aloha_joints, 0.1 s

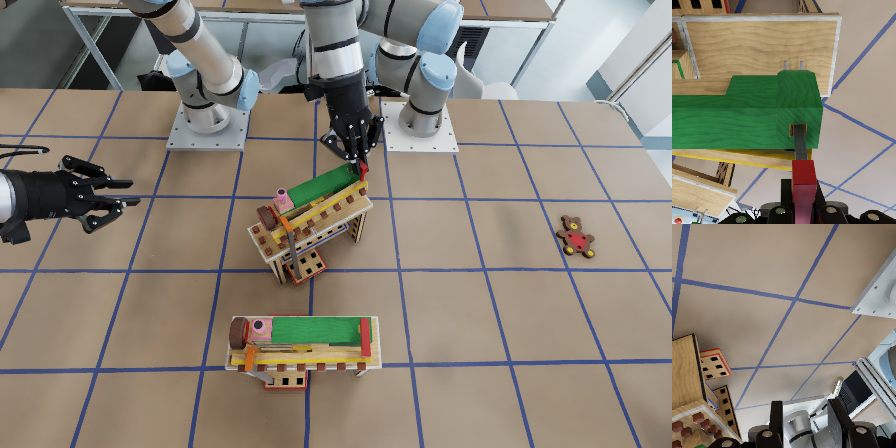R joints 70 -65 66 -48 -75 44, 513 -345 301, -54 47 -70, -83 -44 35, 34. L joints -119 -87 -105 -61 116 -237, 460 100 325, 43 25 -87, -52 85 -1, 13. Camera 869 24 809, -50 5 -87, 2 100 4
[-2.085, -1.525, -1.829, -1.065, 2.022, -4.138, 0.14, 1.217, -1.128, 1.147, -0.840, -1.316, 0.767, 0.38]

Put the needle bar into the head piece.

[-2.084, -1.527, -1.837, -1.054, 2.021, -4.137, 0.00, 1.217, -1.128, 1.147, -0.840, -1.316, 0.767, 0.38]
